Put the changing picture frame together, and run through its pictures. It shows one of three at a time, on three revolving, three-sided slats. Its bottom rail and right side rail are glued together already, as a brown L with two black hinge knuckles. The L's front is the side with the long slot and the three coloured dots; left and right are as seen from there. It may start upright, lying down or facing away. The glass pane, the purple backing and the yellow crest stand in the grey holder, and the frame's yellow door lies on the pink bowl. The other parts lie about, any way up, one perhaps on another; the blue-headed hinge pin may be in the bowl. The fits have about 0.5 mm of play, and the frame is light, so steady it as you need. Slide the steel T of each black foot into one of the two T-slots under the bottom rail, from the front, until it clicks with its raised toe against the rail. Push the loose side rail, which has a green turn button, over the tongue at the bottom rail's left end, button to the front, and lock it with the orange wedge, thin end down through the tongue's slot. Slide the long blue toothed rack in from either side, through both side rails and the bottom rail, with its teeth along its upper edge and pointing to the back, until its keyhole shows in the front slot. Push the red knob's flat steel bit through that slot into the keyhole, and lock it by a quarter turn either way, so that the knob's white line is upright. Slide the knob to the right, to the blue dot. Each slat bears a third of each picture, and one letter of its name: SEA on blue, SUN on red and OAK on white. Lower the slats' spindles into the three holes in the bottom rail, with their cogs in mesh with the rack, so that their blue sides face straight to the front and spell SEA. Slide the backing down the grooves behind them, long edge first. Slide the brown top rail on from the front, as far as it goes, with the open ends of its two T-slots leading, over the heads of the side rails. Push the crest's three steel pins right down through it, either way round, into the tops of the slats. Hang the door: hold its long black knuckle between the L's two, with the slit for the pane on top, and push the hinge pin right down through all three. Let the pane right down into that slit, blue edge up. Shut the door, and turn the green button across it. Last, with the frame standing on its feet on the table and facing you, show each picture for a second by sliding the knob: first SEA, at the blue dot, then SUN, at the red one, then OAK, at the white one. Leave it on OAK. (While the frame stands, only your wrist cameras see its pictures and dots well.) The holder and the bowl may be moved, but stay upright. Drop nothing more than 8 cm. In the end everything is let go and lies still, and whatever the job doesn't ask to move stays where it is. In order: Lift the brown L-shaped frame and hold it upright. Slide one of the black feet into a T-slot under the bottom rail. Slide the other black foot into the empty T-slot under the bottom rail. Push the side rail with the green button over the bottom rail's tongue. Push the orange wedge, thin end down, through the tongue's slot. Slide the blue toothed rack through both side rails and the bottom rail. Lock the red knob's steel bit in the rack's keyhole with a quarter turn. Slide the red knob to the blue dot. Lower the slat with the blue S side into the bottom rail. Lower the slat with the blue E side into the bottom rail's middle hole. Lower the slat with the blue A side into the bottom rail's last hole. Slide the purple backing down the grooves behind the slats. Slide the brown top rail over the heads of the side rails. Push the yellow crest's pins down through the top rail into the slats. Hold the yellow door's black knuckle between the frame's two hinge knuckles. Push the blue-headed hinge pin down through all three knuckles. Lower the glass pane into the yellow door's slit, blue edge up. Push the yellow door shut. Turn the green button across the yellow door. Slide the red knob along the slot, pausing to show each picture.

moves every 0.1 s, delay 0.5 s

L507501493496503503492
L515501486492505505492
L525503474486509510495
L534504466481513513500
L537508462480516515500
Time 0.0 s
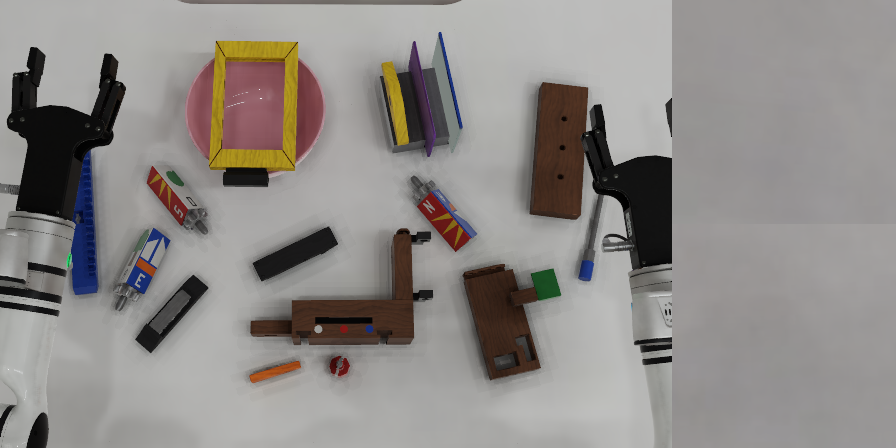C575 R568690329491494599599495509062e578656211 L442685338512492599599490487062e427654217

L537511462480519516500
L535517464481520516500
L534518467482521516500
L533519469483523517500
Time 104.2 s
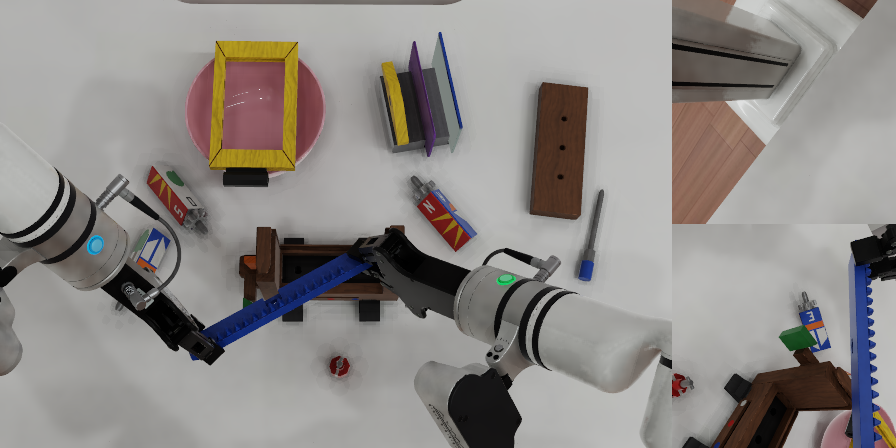C575 R507698294441570540453430554010e605622244 L473697275544584469444553564030e410614257

R569527511484521497494e507501490 L497492502
R568527509483523498494 L492483505
R567528510483522498494 L490479511503505501500
R564529510483522498494 L491478513504511501500
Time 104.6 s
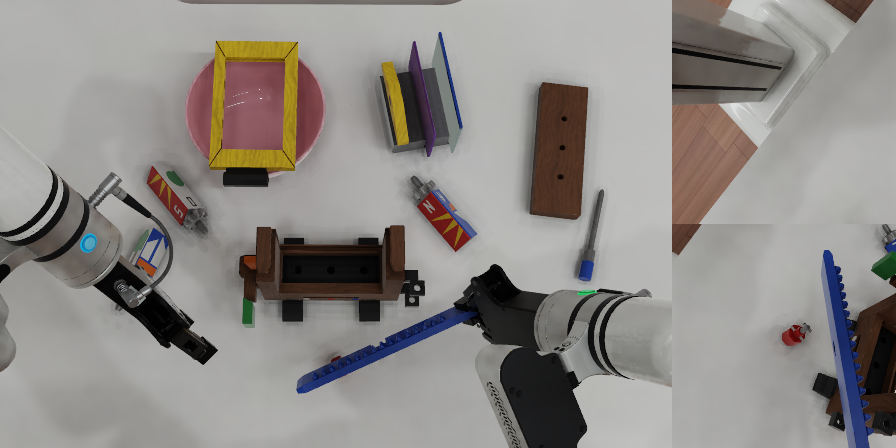C575 R534708285463590523458461582008e609614245 L470698276542585469443551564036e410614257

R523529514489516499494 L500489511507520501500
R485529519494509500494 L506500509510525502500
R469520514498502501494 L510506506510528502500
R480512509 L509506507510529502500
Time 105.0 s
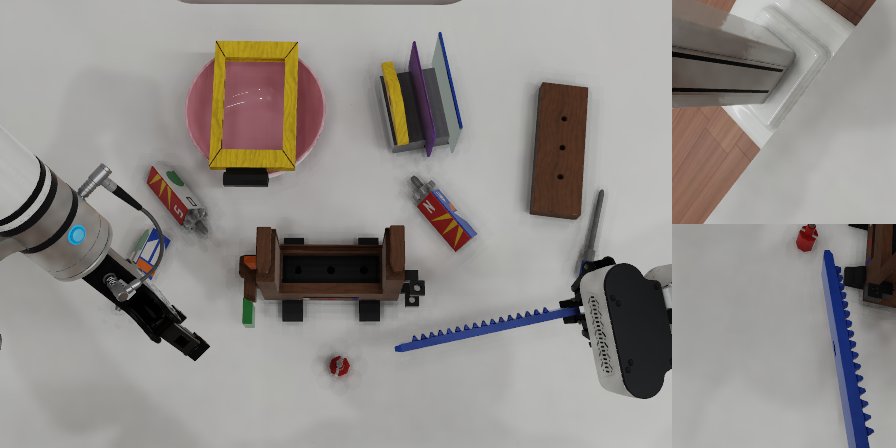C575 R561719287471595509481485597008e610613243 L469694277541586469444551566036e410612258

R492506504 L509505507510529503500
R497503501 L509505507510529503500
L509506507510530502500
L509506507510530502500
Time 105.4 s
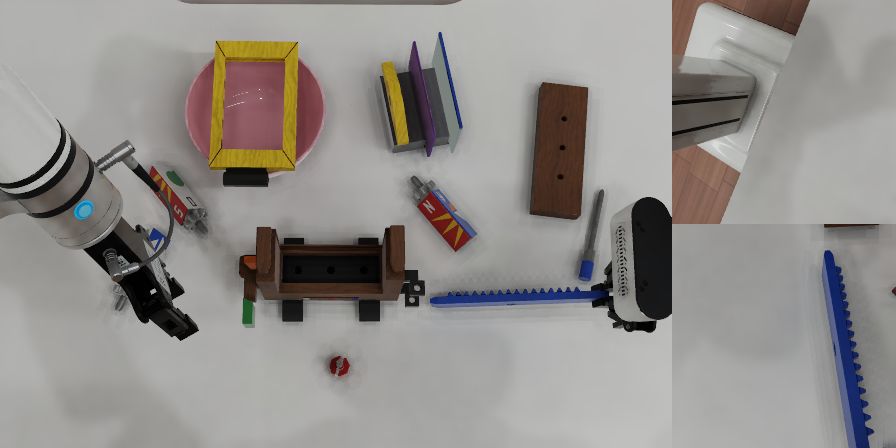C575 R567730293473596501499499600008e601621249 L468691281530590468467541585036e417608263

L510506507510529502500
L510506507510529502500
L510506507510529502500
L510505507510529502500
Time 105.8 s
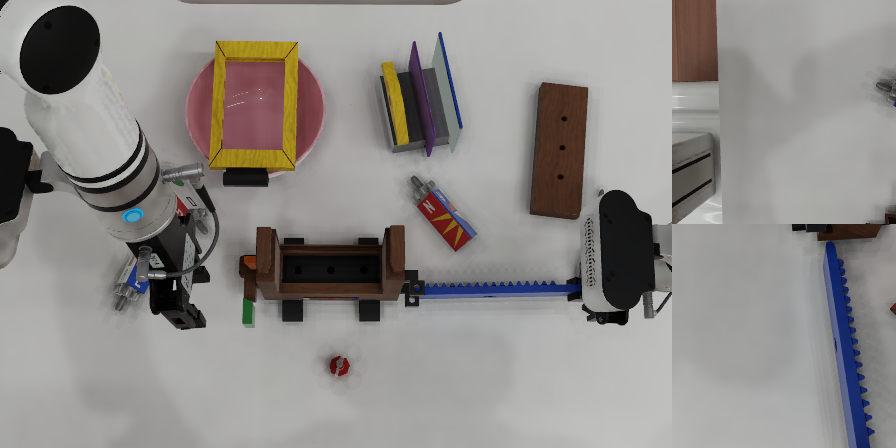C575 R563733294473596501499499600008e597624251 L471693284514595472505527596036e426606267

L510505507511530501500
L510506506511530501500
L510506506510530502500
L510505507510530502500
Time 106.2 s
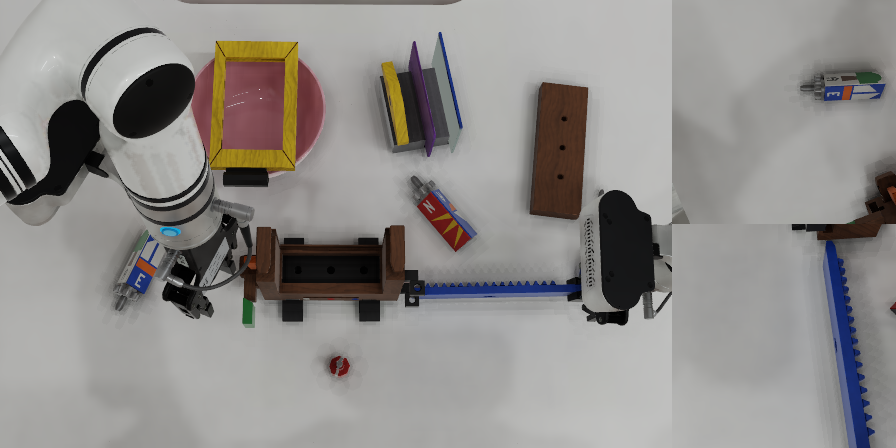C575 R563733294473596501499499600008e597624251 L475695287502599484544514588036e432605269

L510505507510529502500
L509506506510529502500
L509505506510528502500
L509505505509526501500
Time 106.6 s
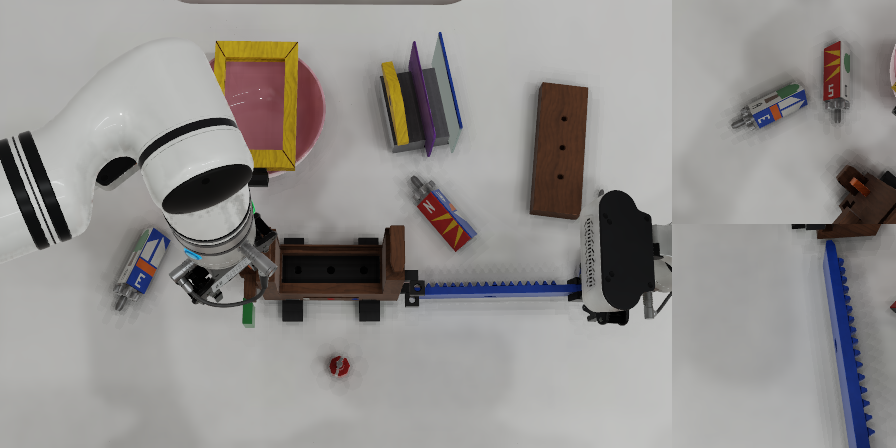C575 R563733294474596501499499600008e597624251 L478698291496600500578504563036e434604269

L506504504506518501500
L503503503504512501500
L501501502502506500500
hold
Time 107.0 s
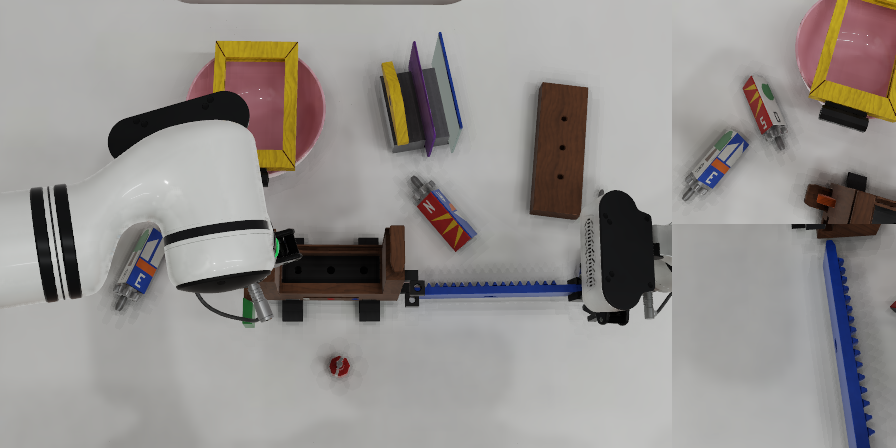C575 R563733294474596501499499600008e597624251 L482700294496599517597500525036e435604269

hold
hold
hold
L500510503
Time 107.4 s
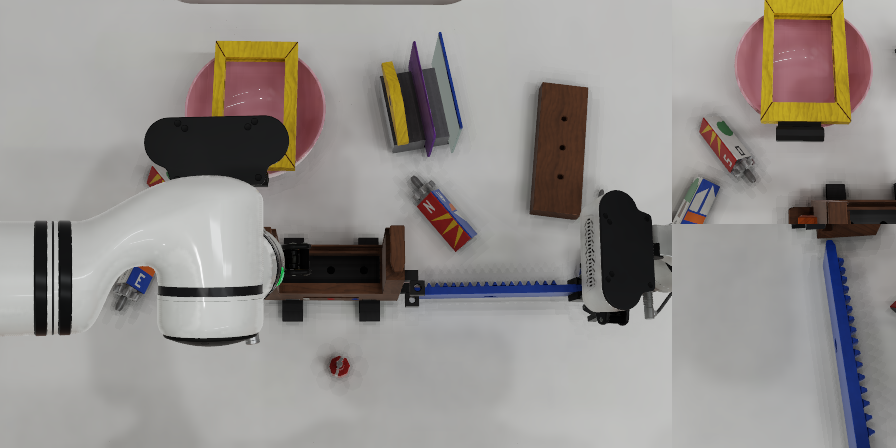C575 R563733294474596501499499600008e597624251 L485701295500597525600500501036e434604269

L500518505
L500516503
L500513502
L501512503
L500512502
L501510502
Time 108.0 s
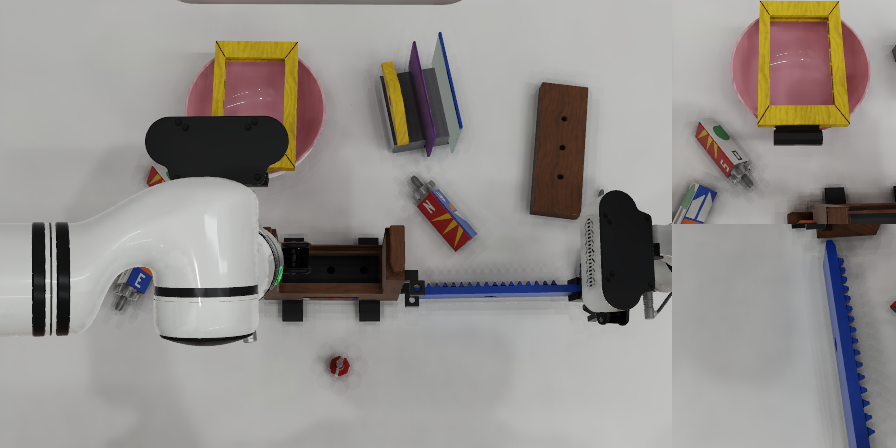C575 R564733294474596501499499600008e597624251 L485703297500597526600499500036e434605269

L500508501
L500507501
L500508501
L501508501
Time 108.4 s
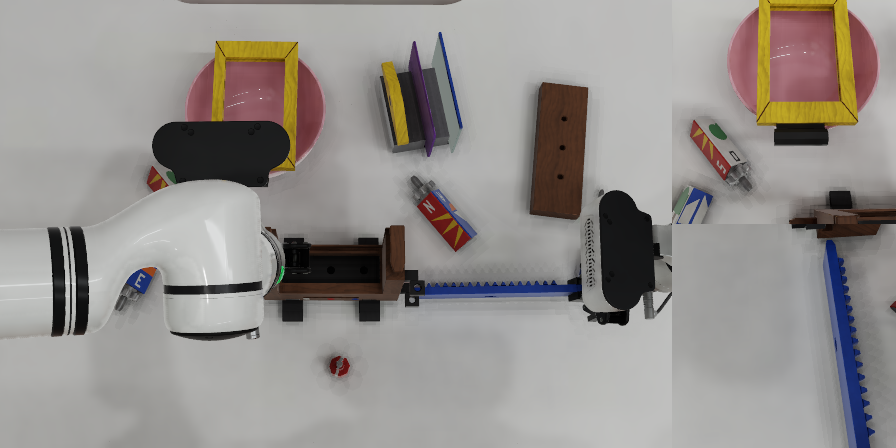C575 R564733294474596501499499600008e597624251 L485709298500597526600500500036e435608269

L501507501
L500504501
hold
L500500499500501500463
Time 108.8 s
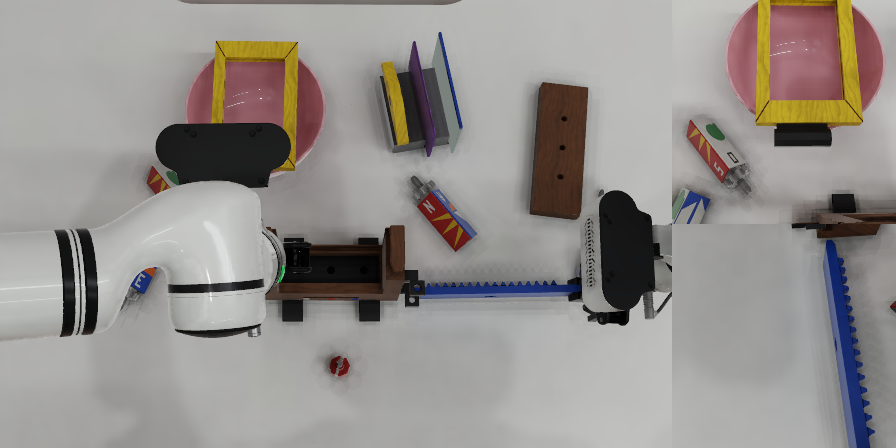C575 R564733294474596501499499600008e597624251 L485712299500597526600500500036e436610268

L501500499500501500463
L500500500500500500476
L500500500500500500483
L500500500500500500483
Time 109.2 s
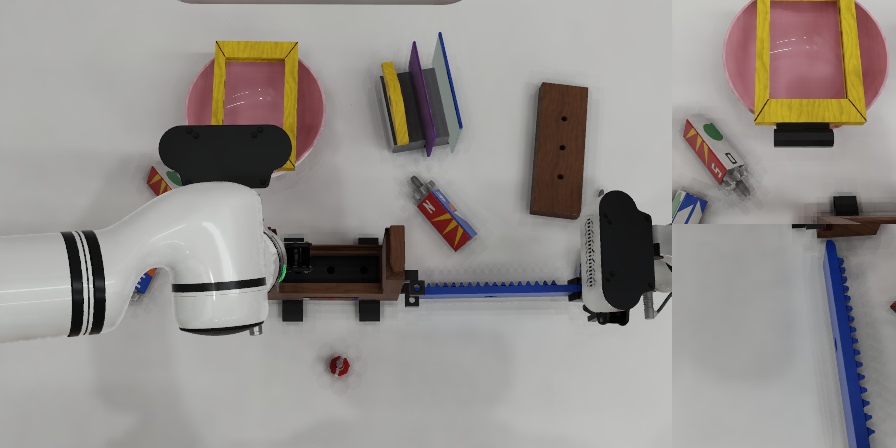C575 R564733294474596501499499600008e597624251 L485714299500597526600500500036e436611268

L500500500500500500483
hold
hold
hold
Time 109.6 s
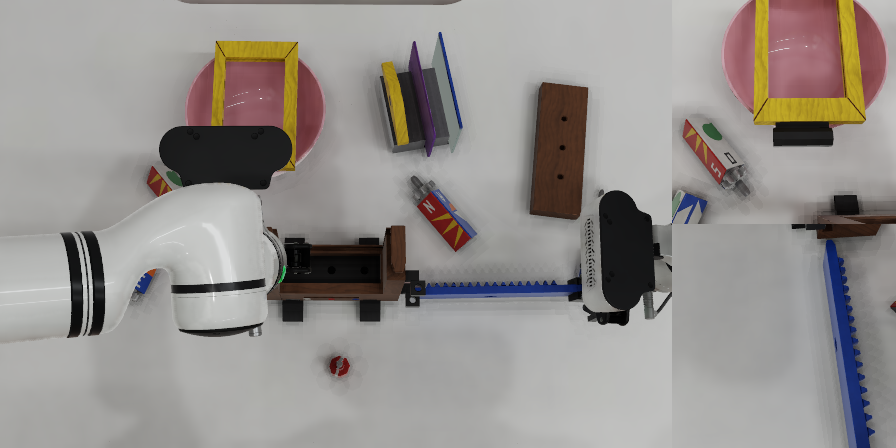C575 R564733294474596501499499600008e597624251 L485714299500597526600500500018e436611268

hold
R498499500499500504494
R496498500498500508494
R493498501498502509494
R492498501498502508494
R493498501499501504494
R496498503
R497498503
R499498502
R497498501
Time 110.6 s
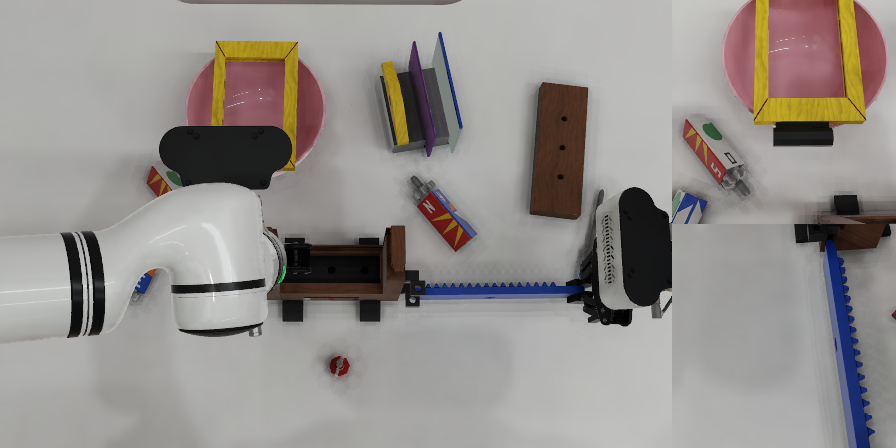C575 R563733294465594499499501600008e595626251 L485714299500597526600500500018e436611268

R497498501
hold
hold
hold
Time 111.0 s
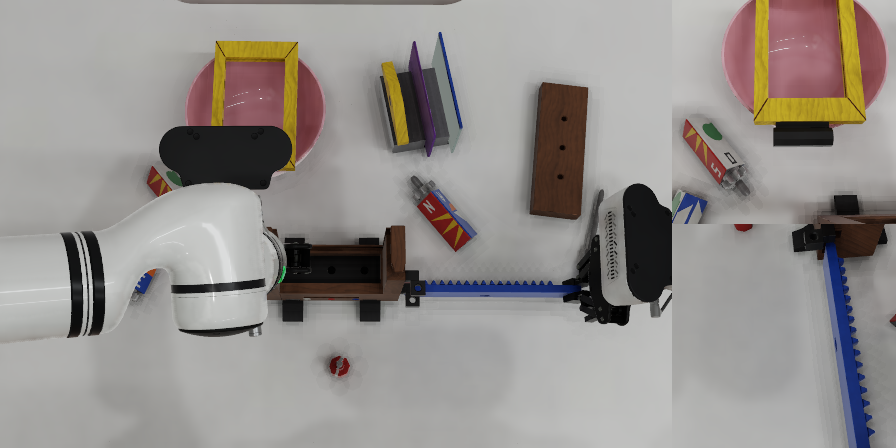C575 R562733294464593498500502600008e593627252 L485714299500597526600500500018e436611268

hold
R500500501
R499500502501501501494
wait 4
R500500499499499500494
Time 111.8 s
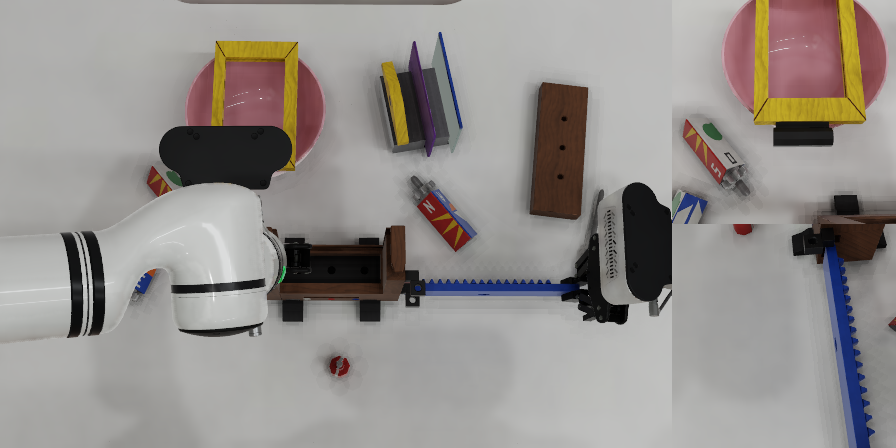C575 R561732294463593499500501600008e594626252 L485714299500597526600500500018e436611268

R500500498
R496500499
R494500499
R494501499
R494501499
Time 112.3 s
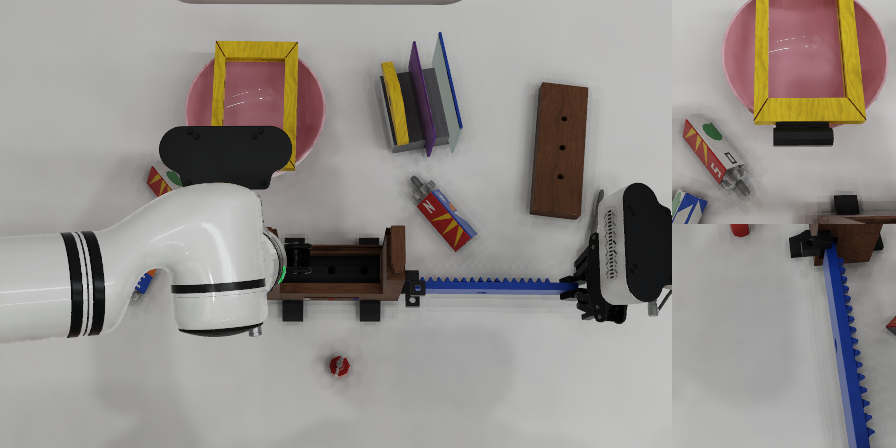C575 R561732295463593499500501600008e594627252 L485714299500597526600500500018e436611268

R494501499
R494500499
R495500499
R498500500
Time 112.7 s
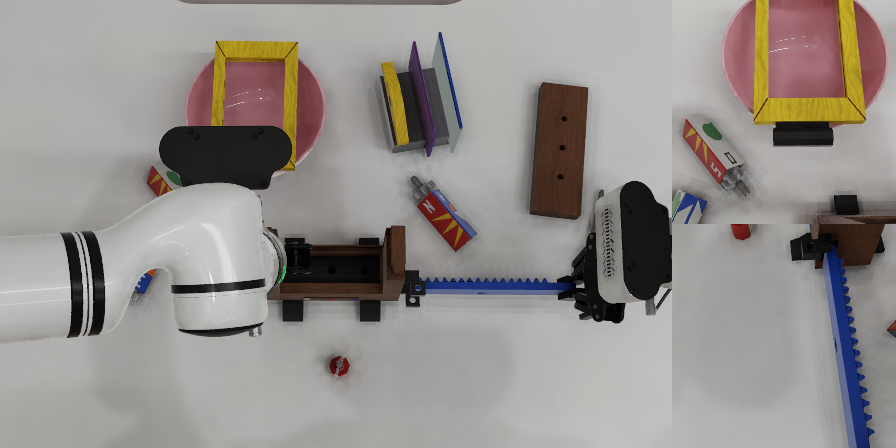C575 R560732295463593499500502600008e593627252 L485714299500597526600500500018e436611268

hold
hold
hold
hold
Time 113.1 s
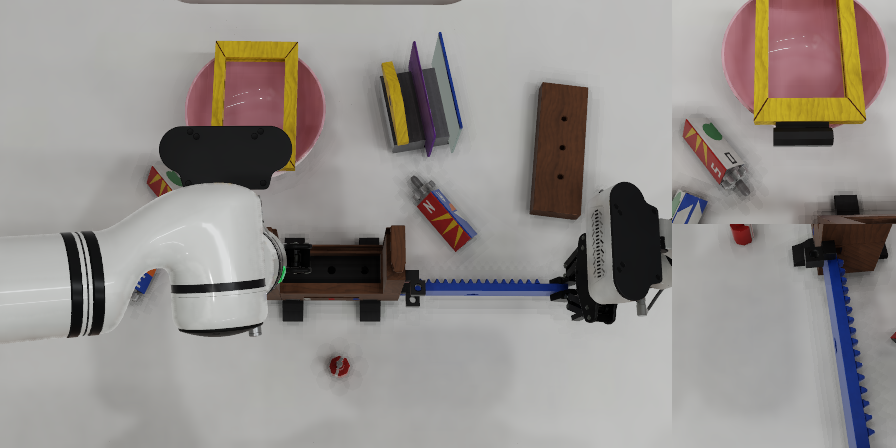C575 R558732294462593498500502600008e593627252 L485714299500597526600500500018e436611268

R495501499
R490501499
R487500500
R487500500
R486500500
R486500500
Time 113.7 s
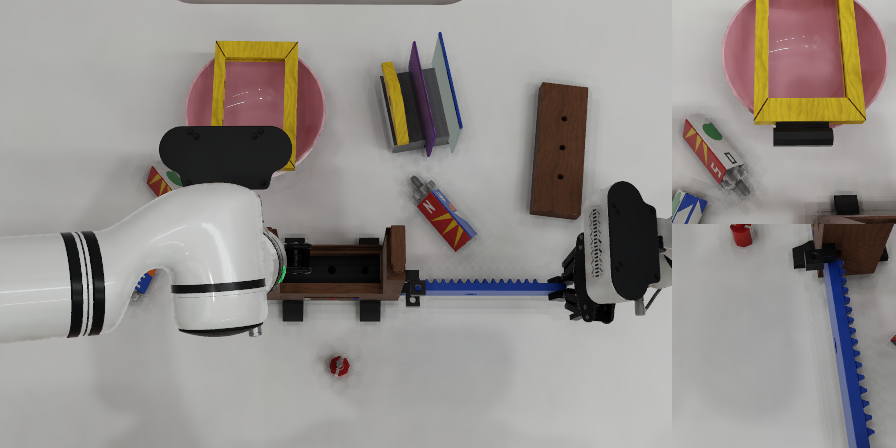C575 R558732294463593498500502600008e593627252 L485714299500597526600500500018e436611268

R486500500
R487501499
R491501499
R493500500
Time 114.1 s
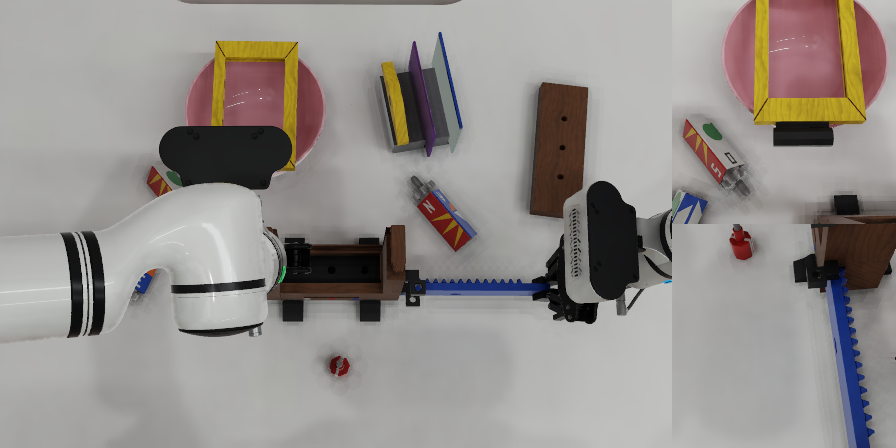C575 R553732294463593498500502600008e592627253 L485714299500597526600500500018e436611268

R493500500
R492500500
R493500500
R493500500
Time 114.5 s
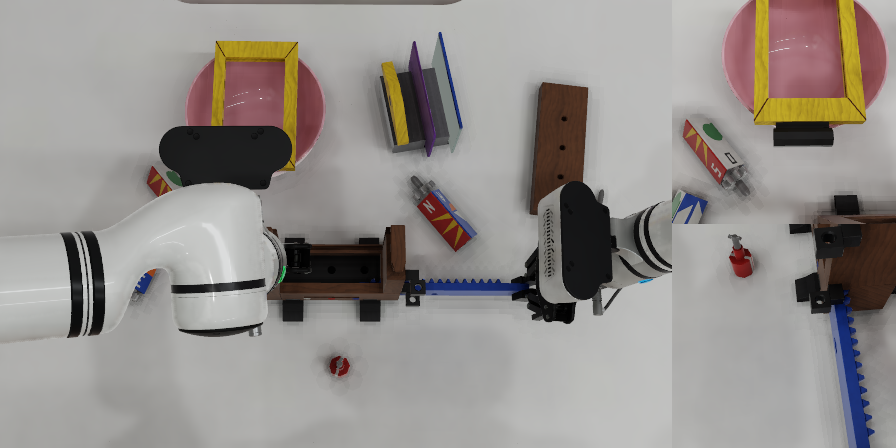C575 R548732294462593498500502600008e591627253 L485714299500597526600500500018e436611268

R492500499
R492500500
R496500500
R498500500
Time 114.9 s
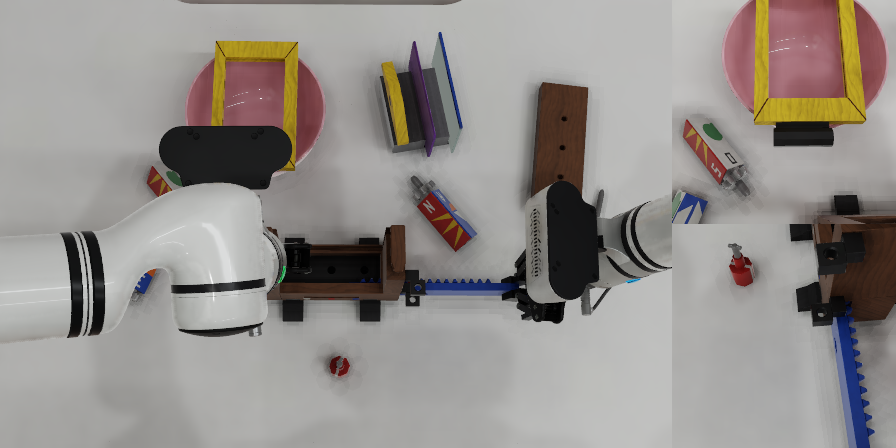C575 R546732294463593498500502600008e590627254 L485714299500597526600500500018e436611268

hold
hold
R495500500
R490500500
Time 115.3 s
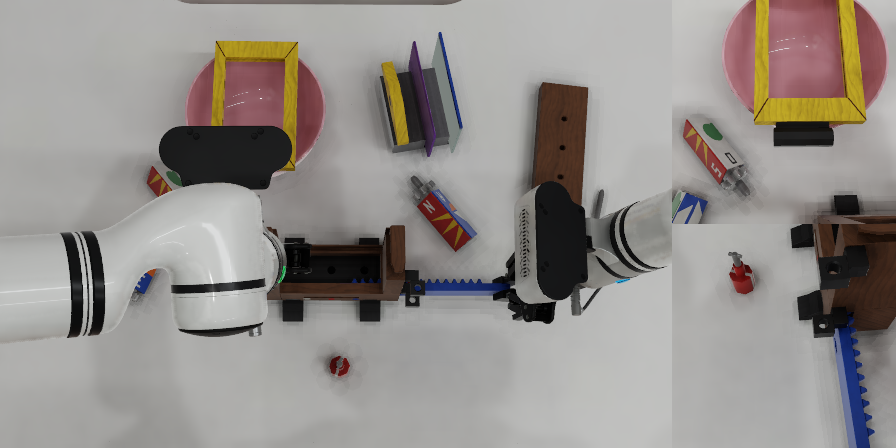C575 R543732294463593498500502600008e590627254 L485714299500597526600500500018e436611268

R486500500
R486500500
R487500500
R487500500
R487500500
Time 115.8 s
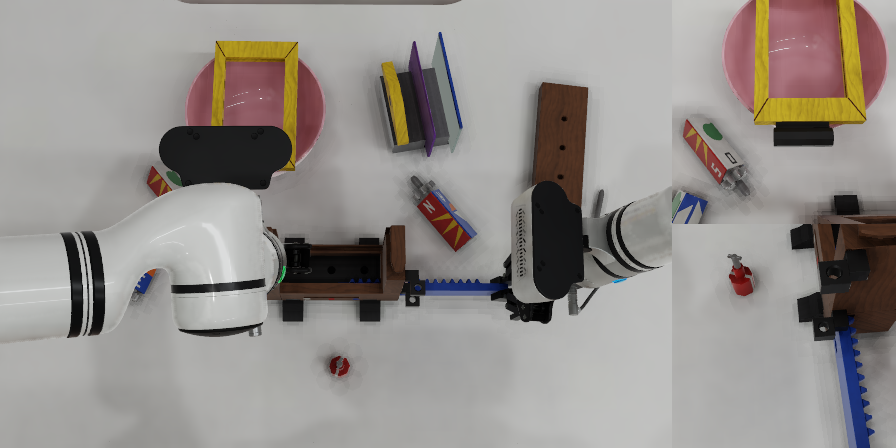C575 R542732294463593498500502600008e589627254 L485714299500597526600500500018e436611268

R486500500
R487500500
R487500500
R487500500
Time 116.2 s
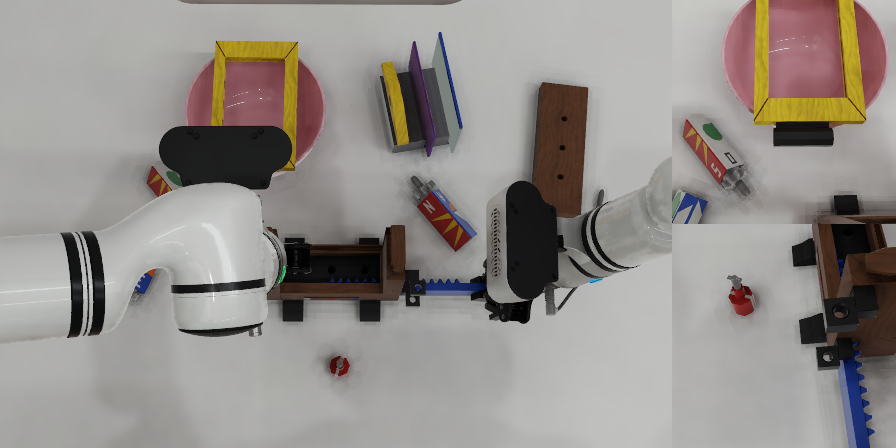C575 R537732294463593498500502600008e587627255 L485714299500597526600500500018e436611268

R488500500
R492499500
R493499500
R493500500
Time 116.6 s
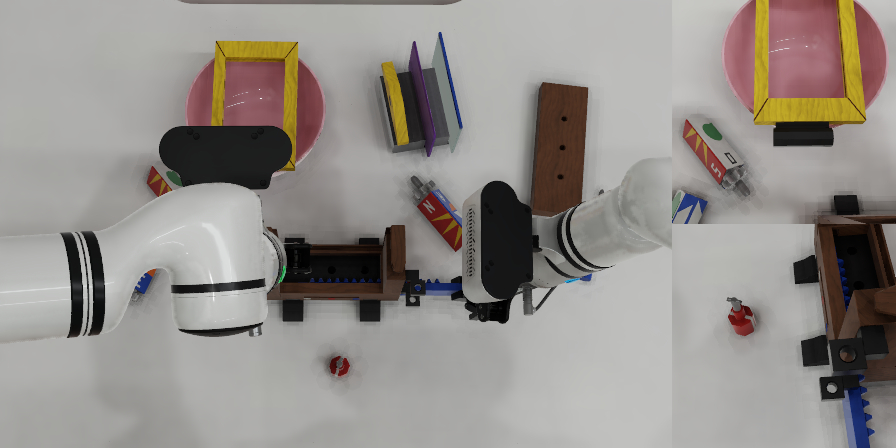C575 R532732294463593498500502600008e585628256 L485714299500597526600500500018e436611268

R492500500
R493500500
R493500500
R496500500
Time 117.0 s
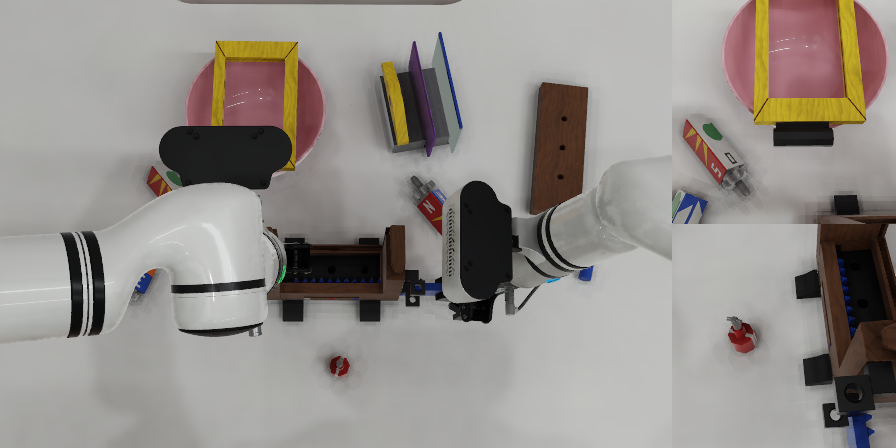C575 R528732294463593498500502600008e583628257 L485714299500597526600500500018e436611268

hold
hold
hold
R500500500500500500514 L501500500500500500514
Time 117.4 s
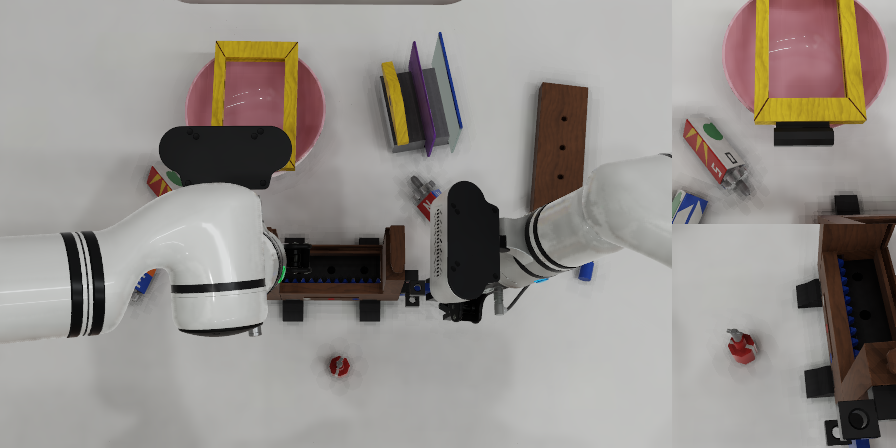C575 R526732294463593498500502600008e581628258 L485714299500597526600500500018e436611268

R500500500500500500508 L501500500500500500512
R500500500500500500505 L500500500500500500510
hold
hold
hold
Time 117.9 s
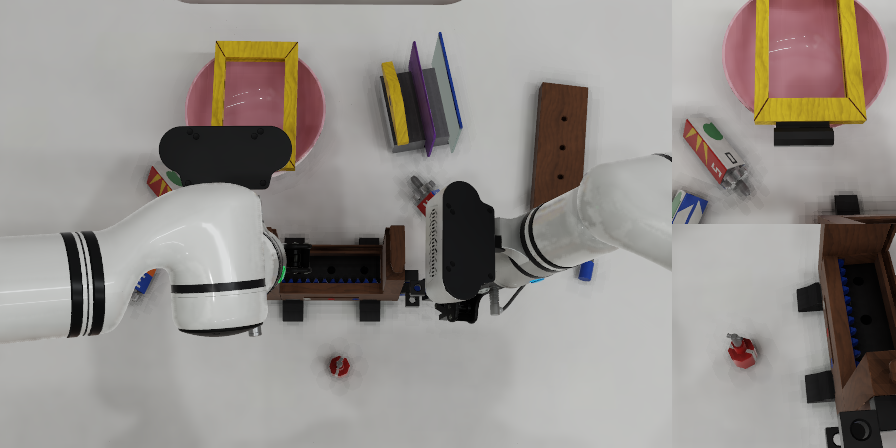C575 R525732294463593498500502600008e581628258 L485714299500597526600500500018e436611268

hold
hold
hold
hold
